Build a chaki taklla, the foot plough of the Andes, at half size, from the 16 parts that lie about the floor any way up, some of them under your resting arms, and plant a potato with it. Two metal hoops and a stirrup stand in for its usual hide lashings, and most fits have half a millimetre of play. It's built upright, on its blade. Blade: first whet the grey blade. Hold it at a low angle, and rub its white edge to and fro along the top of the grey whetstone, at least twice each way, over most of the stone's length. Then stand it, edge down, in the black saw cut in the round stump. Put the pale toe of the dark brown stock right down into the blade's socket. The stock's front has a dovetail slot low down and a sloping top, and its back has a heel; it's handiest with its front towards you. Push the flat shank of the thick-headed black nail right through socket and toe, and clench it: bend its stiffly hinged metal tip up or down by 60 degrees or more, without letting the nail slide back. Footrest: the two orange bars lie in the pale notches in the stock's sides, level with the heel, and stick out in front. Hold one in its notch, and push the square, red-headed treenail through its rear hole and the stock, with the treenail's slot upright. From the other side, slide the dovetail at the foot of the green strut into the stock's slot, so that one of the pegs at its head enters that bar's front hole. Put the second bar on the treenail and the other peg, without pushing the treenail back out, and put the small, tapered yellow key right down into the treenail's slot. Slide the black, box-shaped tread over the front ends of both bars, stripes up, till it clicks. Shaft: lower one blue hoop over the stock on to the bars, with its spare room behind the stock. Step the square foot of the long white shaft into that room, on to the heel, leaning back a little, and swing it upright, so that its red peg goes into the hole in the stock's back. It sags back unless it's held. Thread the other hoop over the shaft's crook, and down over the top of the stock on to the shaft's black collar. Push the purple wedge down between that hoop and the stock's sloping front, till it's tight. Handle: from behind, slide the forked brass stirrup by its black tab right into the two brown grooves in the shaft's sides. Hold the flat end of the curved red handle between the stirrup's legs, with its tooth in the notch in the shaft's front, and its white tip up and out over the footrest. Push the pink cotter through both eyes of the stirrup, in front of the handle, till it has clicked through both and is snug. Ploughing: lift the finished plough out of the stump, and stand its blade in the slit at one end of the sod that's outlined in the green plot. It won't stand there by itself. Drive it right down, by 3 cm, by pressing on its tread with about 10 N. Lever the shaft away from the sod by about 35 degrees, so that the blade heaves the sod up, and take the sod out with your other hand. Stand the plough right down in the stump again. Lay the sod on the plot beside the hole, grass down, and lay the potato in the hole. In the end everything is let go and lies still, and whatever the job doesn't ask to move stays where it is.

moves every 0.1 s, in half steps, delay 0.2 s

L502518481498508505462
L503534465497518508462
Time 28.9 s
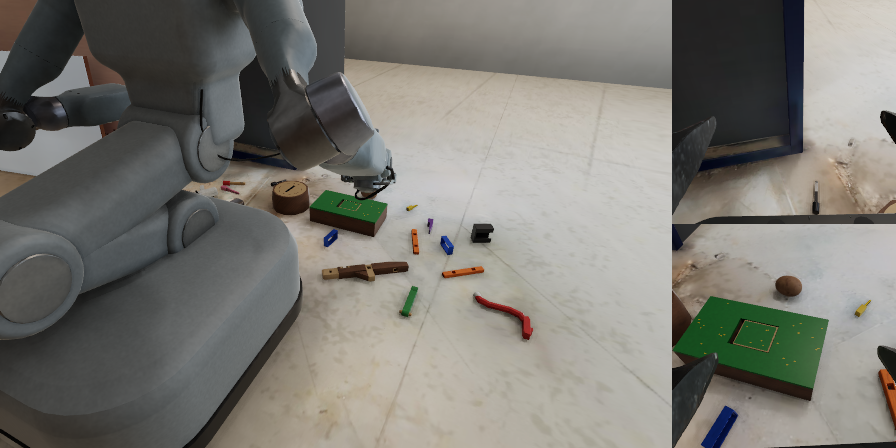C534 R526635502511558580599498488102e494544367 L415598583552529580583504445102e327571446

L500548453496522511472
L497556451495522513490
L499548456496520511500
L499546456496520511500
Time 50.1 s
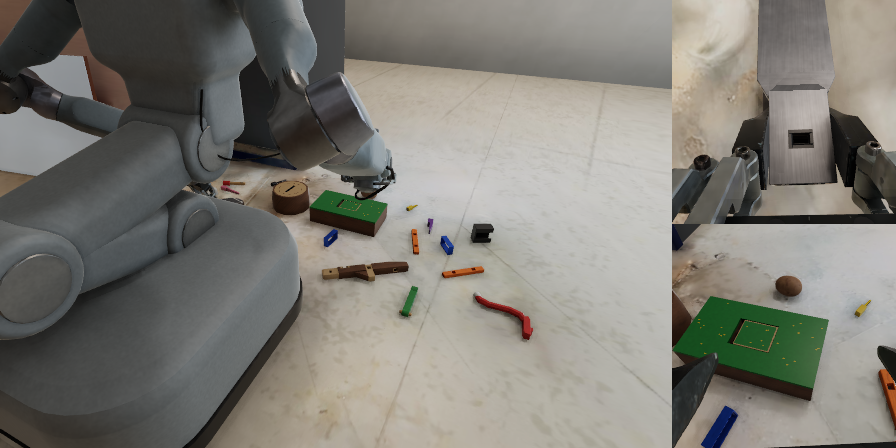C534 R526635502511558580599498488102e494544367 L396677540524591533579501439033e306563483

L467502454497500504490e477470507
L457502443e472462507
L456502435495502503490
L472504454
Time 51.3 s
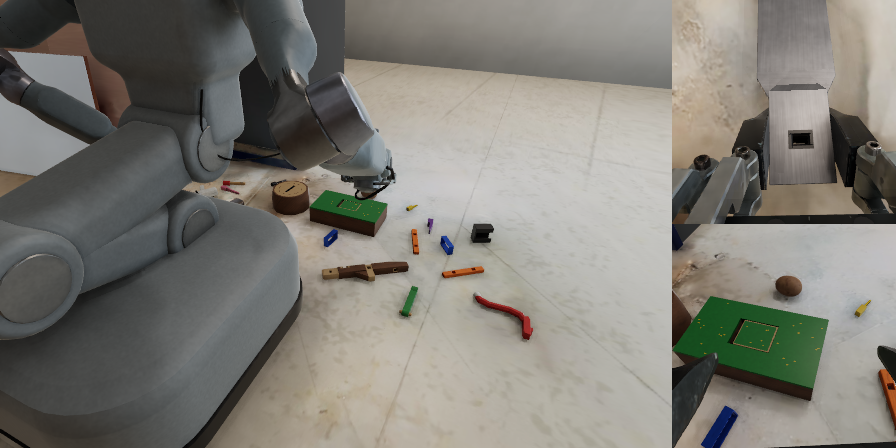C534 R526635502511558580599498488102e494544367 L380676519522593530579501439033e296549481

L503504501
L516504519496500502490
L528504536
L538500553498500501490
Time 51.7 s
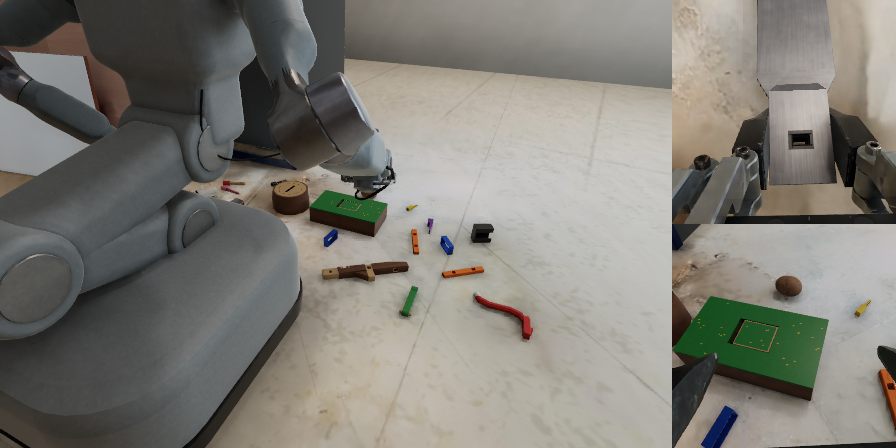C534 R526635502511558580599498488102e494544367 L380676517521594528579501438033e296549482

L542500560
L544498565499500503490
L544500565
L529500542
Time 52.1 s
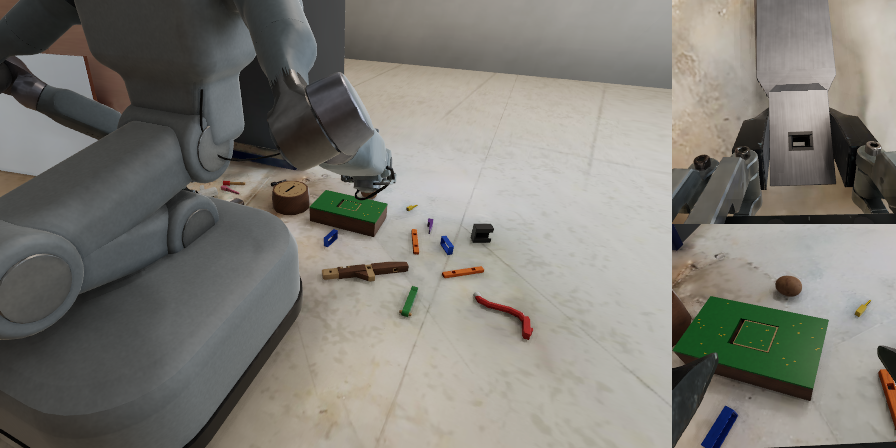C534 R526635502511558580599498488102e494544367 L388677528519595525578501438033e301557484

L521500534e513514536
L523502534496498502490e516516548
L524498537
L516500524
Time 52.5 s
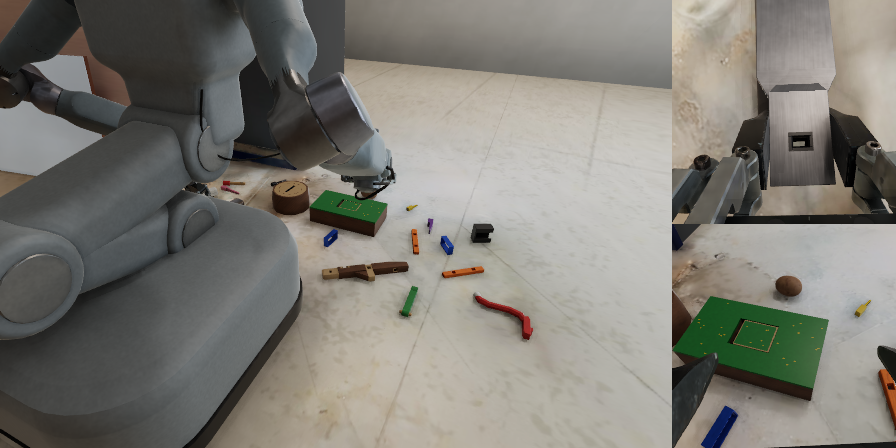C534 R526635502511558580599498488102e494544367 L393677535519595525579500439033e305562488

L502502499496502502490
L492502488e494486534
L480500472e482472533
L469500457497502504490
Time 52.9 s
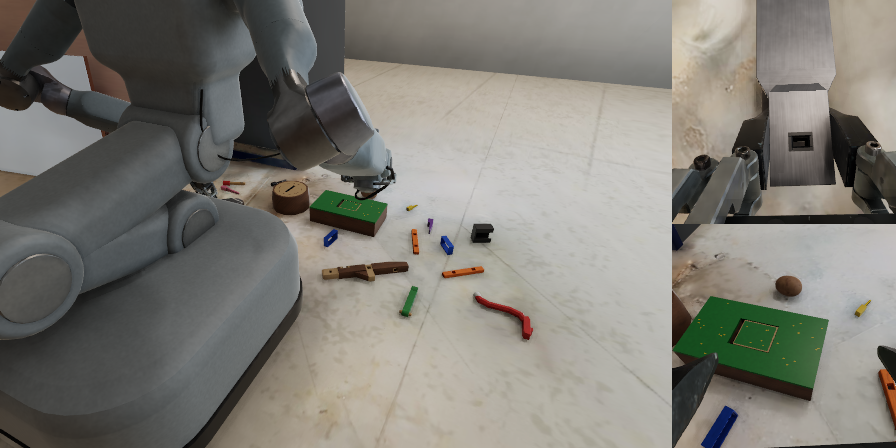C534 R526635502511558580599498488102e494544367 L395677539518595524579500439033e306564492

L464502442
L459502436
L472502456
L473502453496500502490e486476509
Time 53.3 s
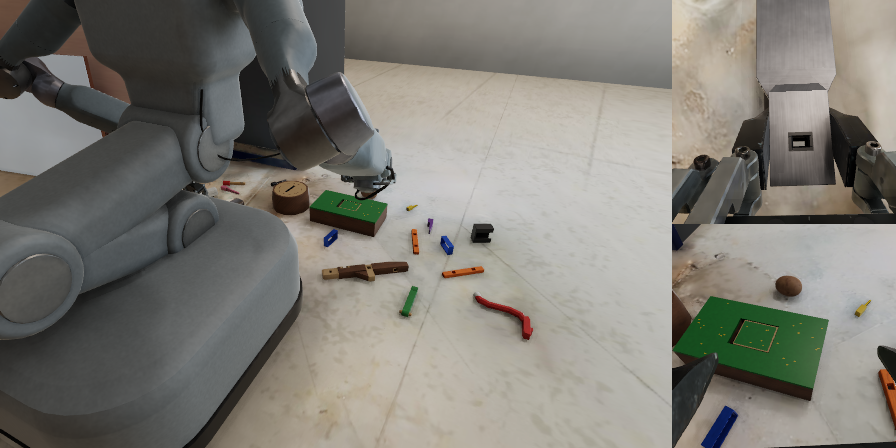C534 R526635502511558580599498488102e494544367 L389677532517596524579501439033e302558495

L465502444e481468507
L472502456
L477502460495502503490
L471502456
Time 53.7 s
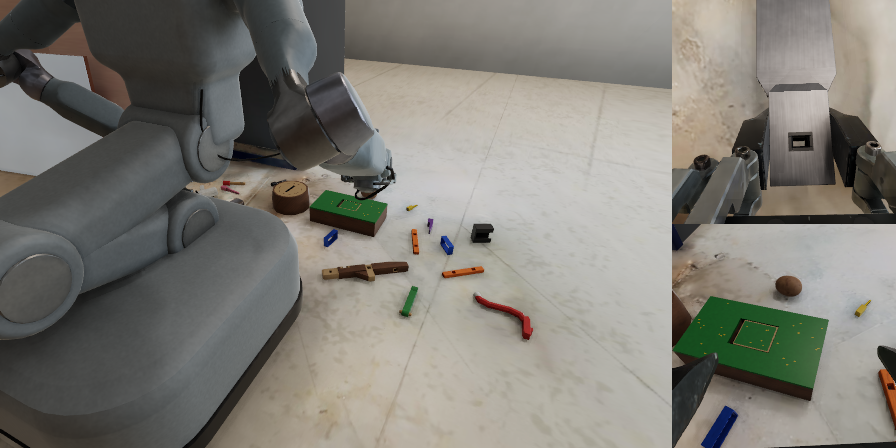C534 R526635502511558580599498488102e494544367 L383677522517596523579501439033e298551495

L473502457
L481502465495500503490
L493502486
L502504499
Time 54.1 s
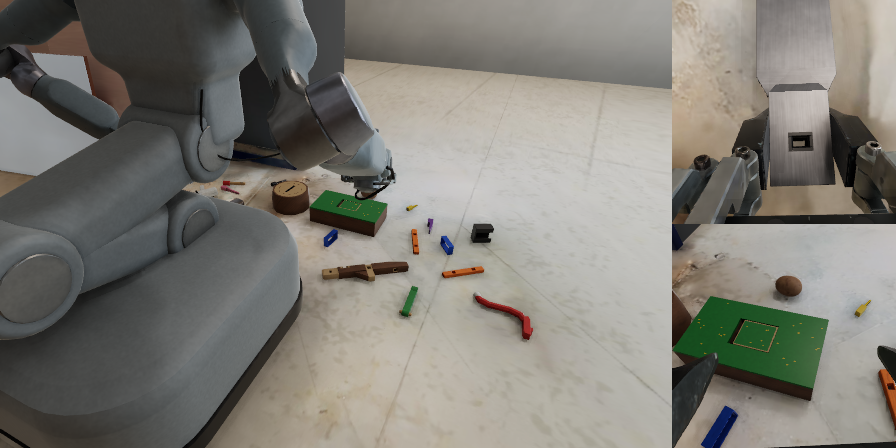C534 R526635502511558580599498488102e494544367 L379676517516596522579501439033e297549495

L516504519495502504490
L528502536
L542498556
L542500562500498500490
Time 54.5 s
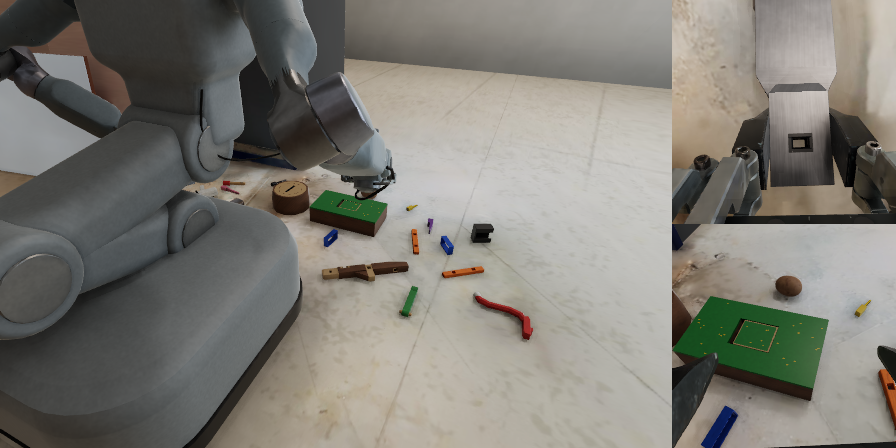C534 R526635502511558580599498488102e494544367 L382677519514597519578500438033e298552496

L529500542
L525500544501500502490
L531500547e528528536
L543498559500498500490e530526545
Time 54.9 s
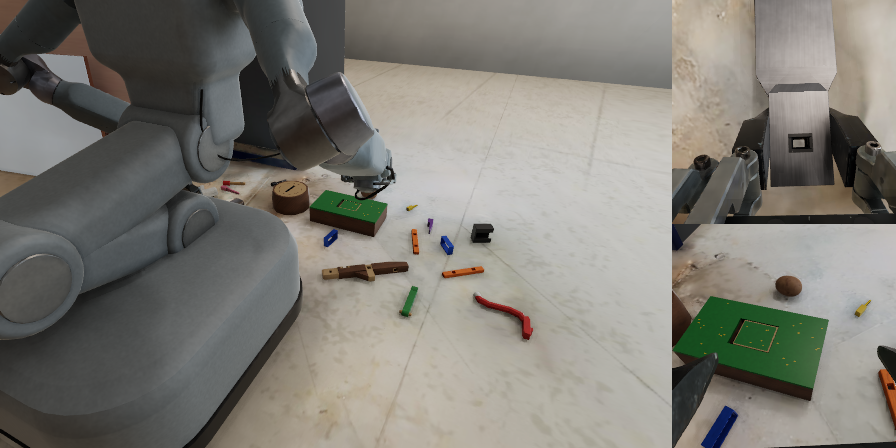C534 R526635502511558580599498488102e494544367 L387677528514597518579500438033e302557498

L536500552498500501490
L526500532
L516500524499500503490
L502500504e505492535
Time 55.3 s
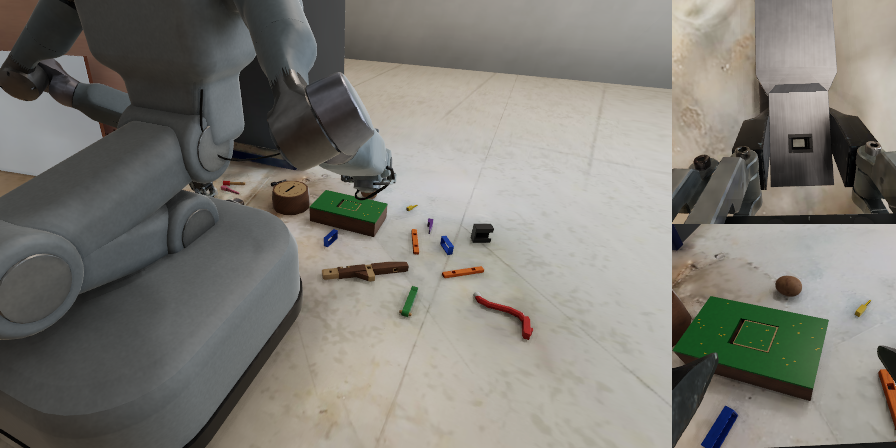C534 R526635502511558580599498488102e494544367 L394677537513598517579500439033e307562504

L493500494e496480539
L475500474497502504490
L473500457
L465502444
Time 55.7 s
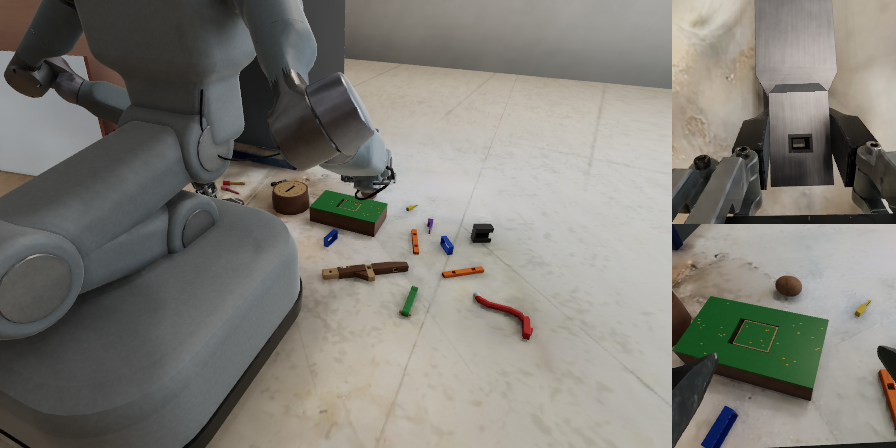C534 R526635502511558580599498488102e494544367 L394677537512598517579501439033e307560508

L458502434496502502490e474464501
L472502454e485474509
L472500454
L464500446
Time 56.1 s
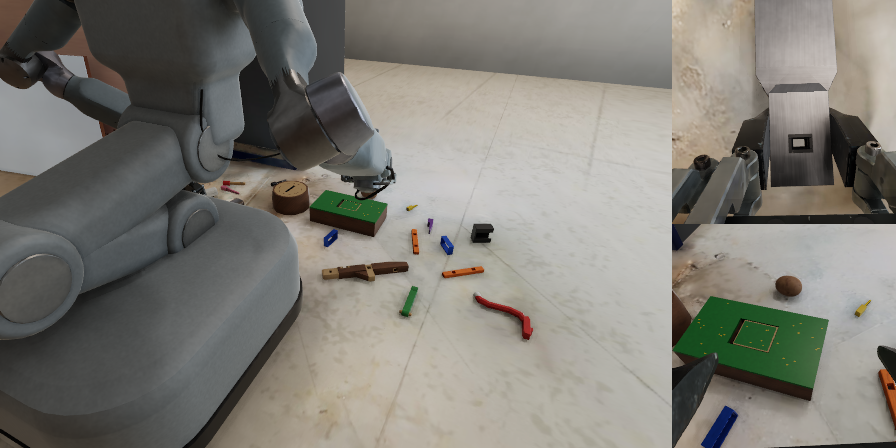C534 R526635502511558580599498488102e494544367 L387677529511598516579501439033e303555508

L461502436495500503490
L466500443495500503490
L474500459
L481502469496502502490
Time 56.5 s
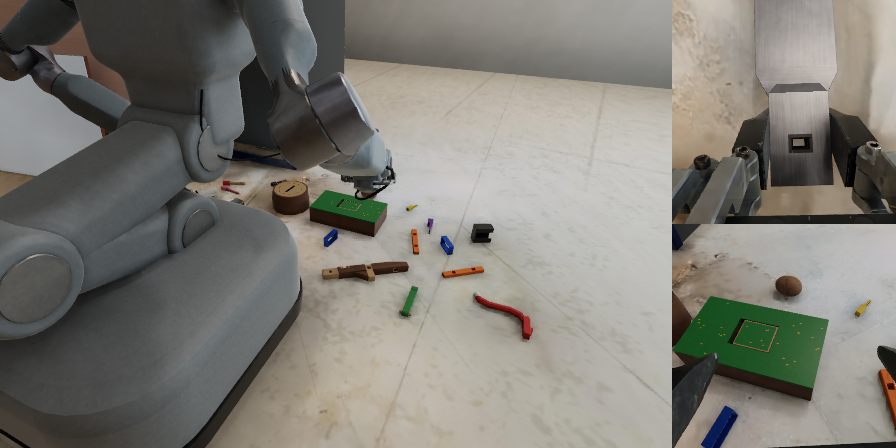C534 R526635502511558580599498488102e494544367 L381677520510598515579501439033e300551508

L497502488
L504502500495500503490
L517502518
L530500536
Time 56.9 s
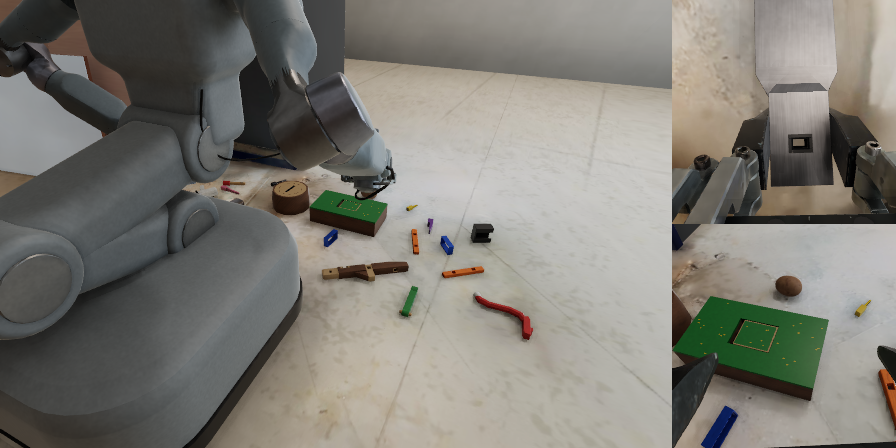C534 R526635502511558580599498488102e494544367 L378677517509599513579501439033e300549507

L539500555
L542500562498500501490
L527500543
L523500540
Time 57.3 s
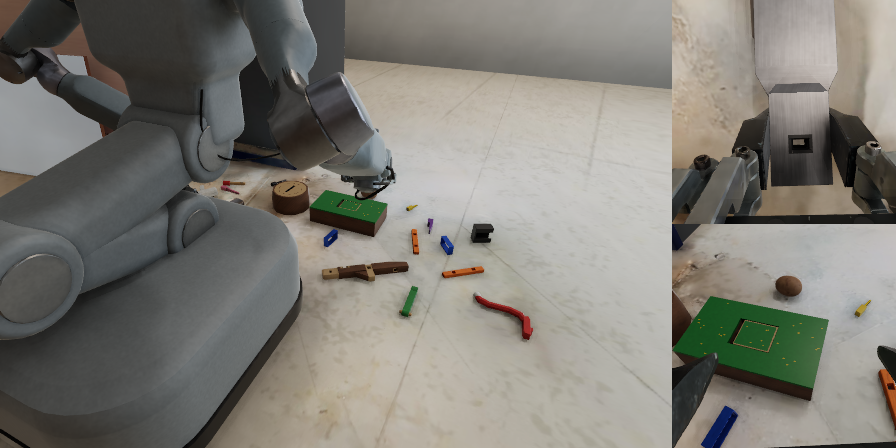C534 R526635502511558580599498488102e494544367 L384677523508599510579500438033e303553509

L523502534e523514531
L530498541e524512537
L515500526
L514500516499502503490
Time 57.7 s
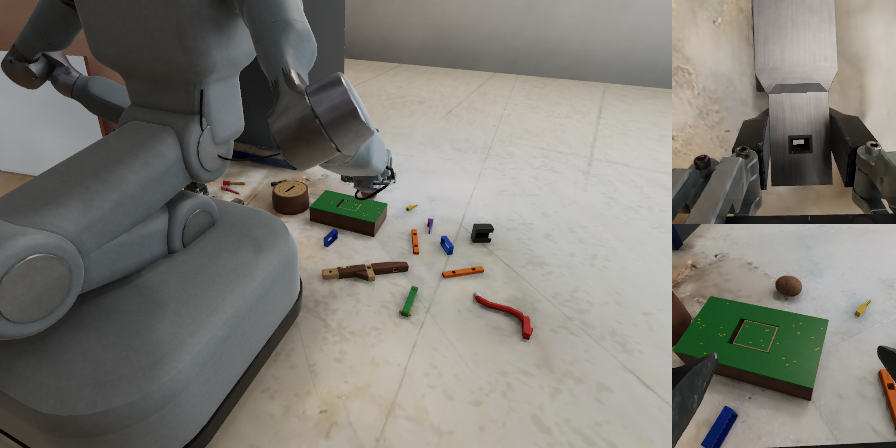C534 R526635502511558580599498488102e494544367 L390677531508599510579500439033e307557512

L513502514
L518500520e516502530
L511500519e514494535
L508500516
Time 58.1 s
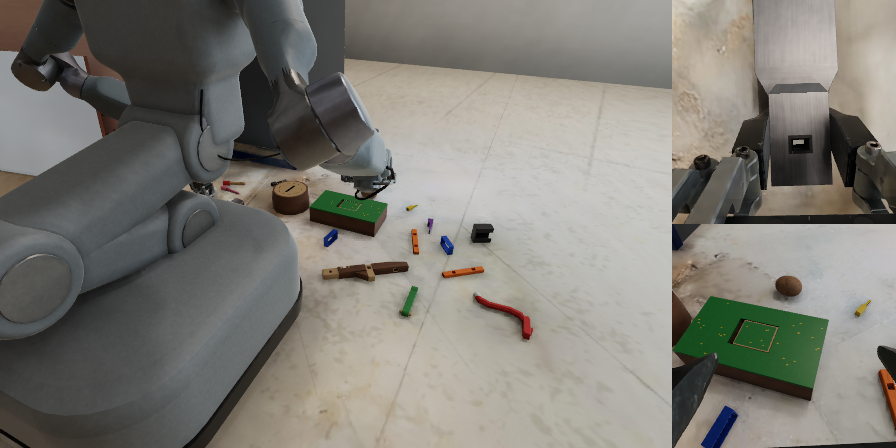C534 R526635502511558580599498488102e494544367 L393677535507599510579500438033e309559516

L505500511
L506500508498500501490
L509500509e513496527
L510500511e515494531
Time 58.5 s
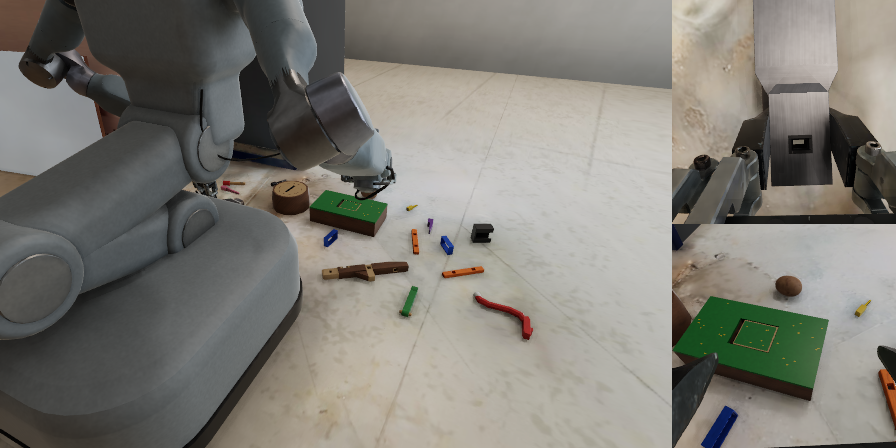C534 R526635502511558580599498488102e494544367 L394677537507599510579501438033e311558520

L503500507
hold
hold
hold
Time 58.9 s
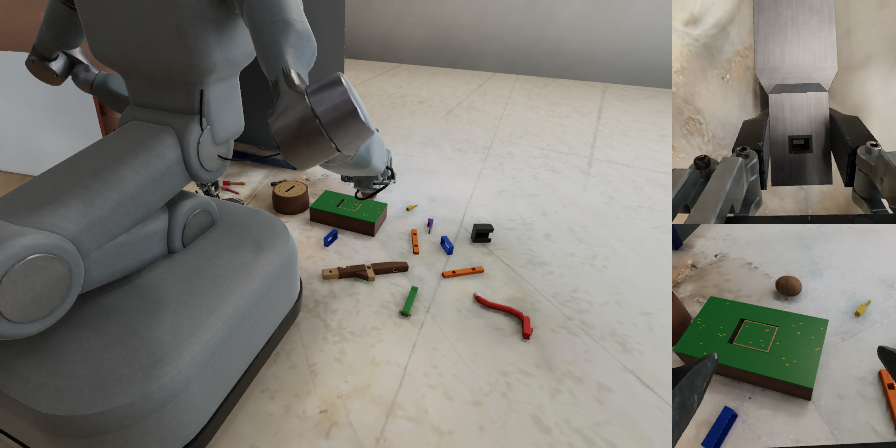C534 R526635502511558580599498488102e495544368 L396677539507599509579500438033e312557524

R481510516497496504500 L498472501
R462518531495492509500 L499444503
R452522543496488511500 L512444530511506499490
R449524546496488511500 L522458551521510501490
R452524543496490511500 L518470551521510501490e511490528
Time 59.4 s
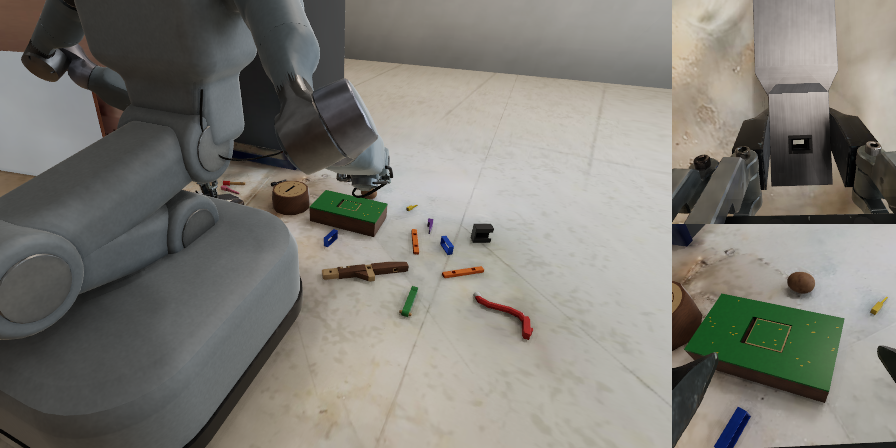C534 R521638506505560579600502492102e496547370 L395671540506599510578502438033e311555525

R452524543496490511500 L519476551521512501490e513488532
R450526544494488512500 L514478558523512502490
R450524544494488512500 L517482554521512501490
R452524543496488511500 L516482552521512501490
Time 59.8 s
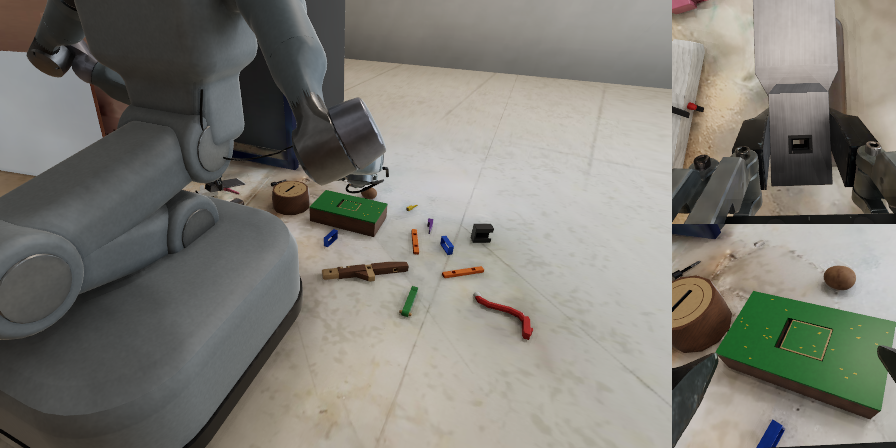C534 R509644516493563577599511500102e501555377 L398664553506596528573515433033e313553529

R450526544494488512500 L514482558523512502490
R452526543494490512500 L512484554521510503490e515496522
R451524545497490512500 L514484553521510503490e516496525
R445528543495488513500 L516482561524512504490
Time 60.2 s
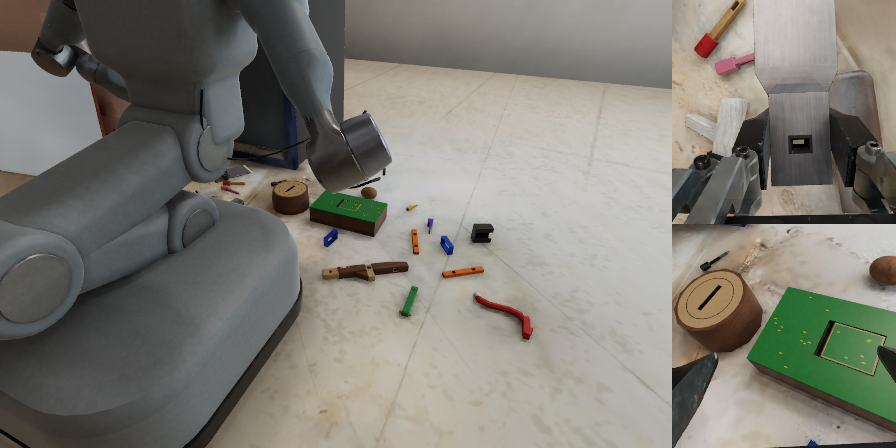C534 R500648523483565574598517507102e504562385 L400660563507591540567525431033e315553531

R449526542494490512500 L513484556521512503490
R450524544494490512500 L513484556521512503490
R448526544494488512500 L512484558523512502490
R452526545496490511500 L515486555521510503490
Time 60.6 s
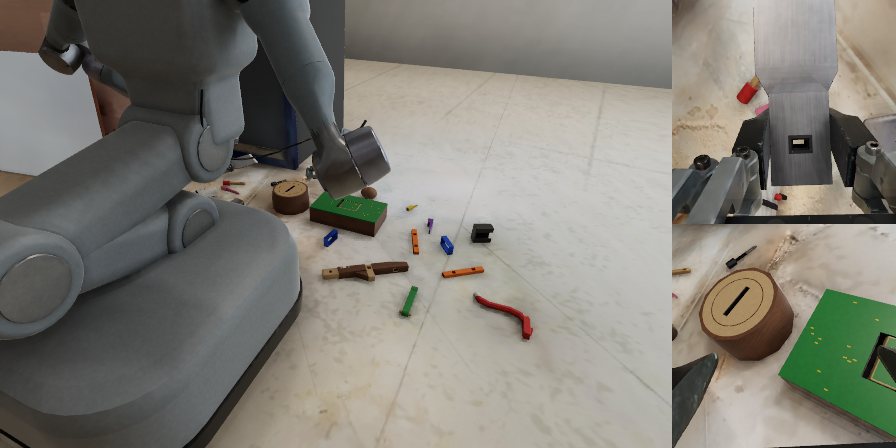C534 R490653532472566570596526514102e506570395 L403656576509583554561539431033e317553534

R452528543496490511500e516526561 L514482558523510502490
R449530542494488512500e518524567 L518476562528514502490e517496521
R464522530494490507500 L512484545520510504490e515492522
R474516525496494506500 L517480545522512505490
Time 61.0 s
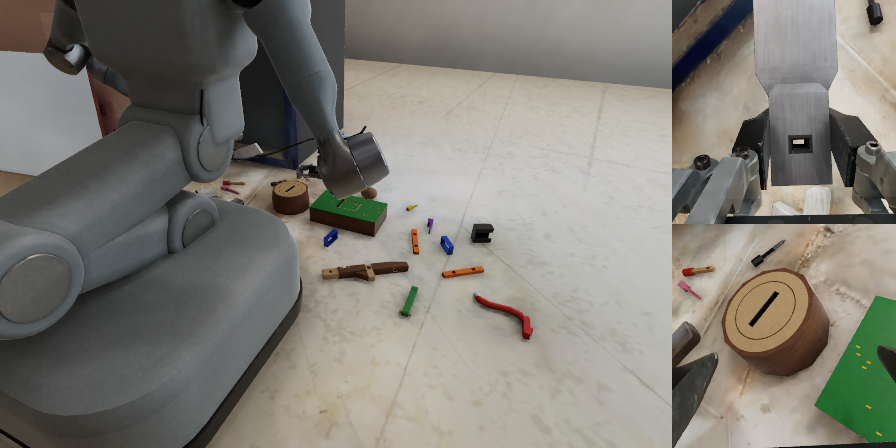C534 R479658541461565565592535520102e507577406 L407652588513573567554552434033e319553536

R471516523496494506500 L526468556530516503490
R481512516497496504500 L513480538519510502490
R492506506e518496514 L516476534520510504490
R499504498e520490506 L529462544529516504490
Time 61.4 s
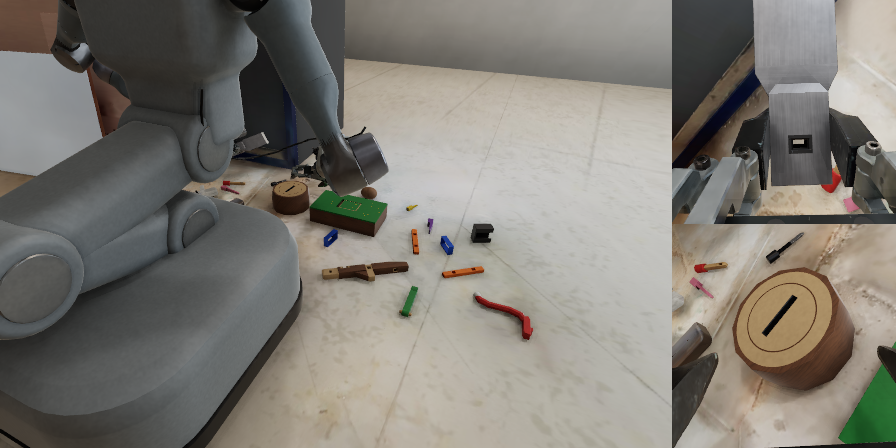C534 R473661546455565562589539524102e508580414 L410647598518561578547564439033e322553540

L537456545533518504490
L535454541531518505490
L539450530531518505490
L541444527533518504490
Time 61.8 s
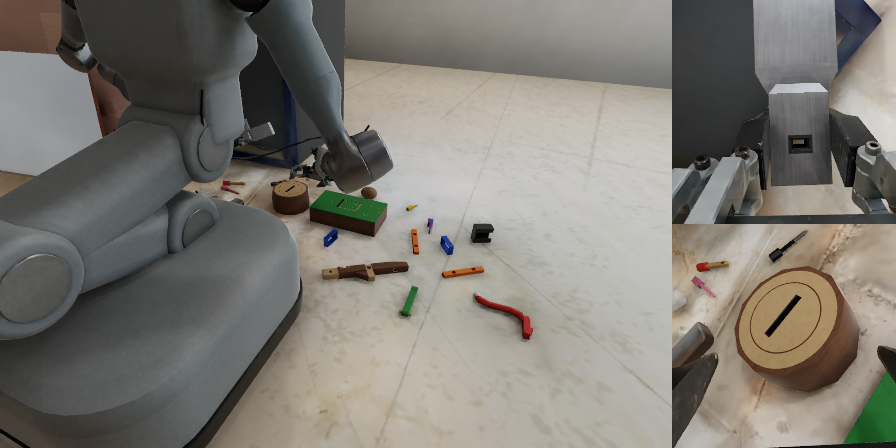C534 R472662546455565561589540524102e510580416 L417639606526545586538577449033e325553542

Re518492505 L526470512519510502490
Re520490506 L525468510518510505490
L538450511525516506490
L530462508519512502490
